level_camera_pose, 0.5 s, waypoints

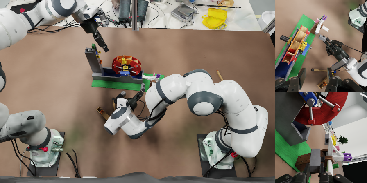R 48 974 486, 53 26 81, 43 -90 2, 22. L -160 712 617, 47 83 -32, 25 -47 -85, 48. Camera 1092, 2 90 45, 100 -2 0
R512743372553526581543410502022 L460678404547583468525453415048

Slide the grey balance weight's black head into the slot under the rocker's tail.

R510741378553521582542409497000 L460678404547583469525454415048
